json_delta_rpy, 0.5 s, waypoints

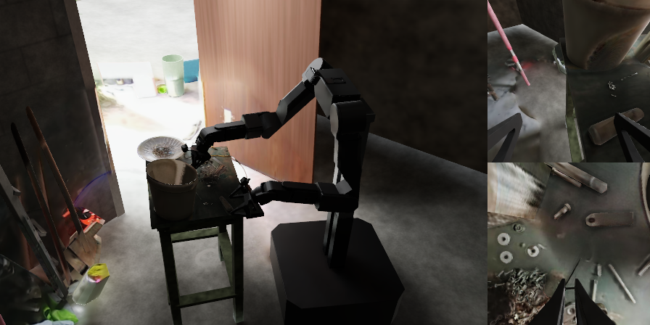R 597 -138 29, 40 15 -90, 38 -93 1, 10. L 445 216 74, 93 -3 -38, -3 -100 2, 99. Camera 542 1570 1211, -9 -82 -56, -99 11 0

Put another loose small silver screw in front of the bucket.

{"right": {"position": {"x": 6.3, "y": 1.3, "z": 10.3}, "rotation": {"roll": 0.1, "pitch": -1.0, "yaw": 0.0}, "grip": 0.05}}
